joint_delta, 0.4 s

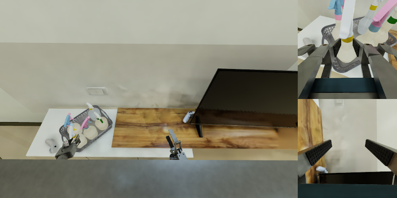R joints 81 -91 -101 -46 -12 -54 -83, 377 -115 268, 94 34 2, -1 -4 100, 92. L joints -69 -111 71 -84 3 8 9, 406 497 107, 74 22 -64, 32 -95 4, 34. Torso joints 12. Base. Camera 53 0 1040, 59 0 -81, 0 -100 0

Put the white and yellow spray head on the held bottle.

R500500500500500500500501 L496503498512498491500495 B500500500
